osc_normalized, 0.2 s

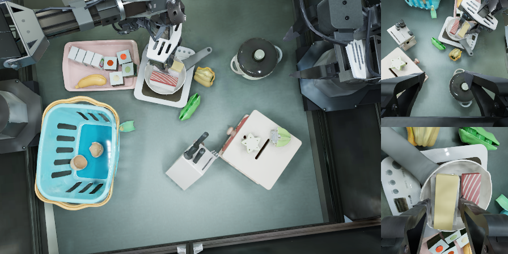R -80 4 74, 32 -15 -93, 84 -40 36, 37. L 4 249 290, 1 -64 -77, -100 -2 0, 62. Camera 143 36 774, -6 1 -100, 13 99 0

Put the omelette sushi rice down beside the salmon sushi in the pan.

[0.007, 0.001, 0.010, -0.005, 0.006, 0.007, -0.62, 0.000, 0.000, 0.000, 0.000, 0.000, 0.000, -1.00]
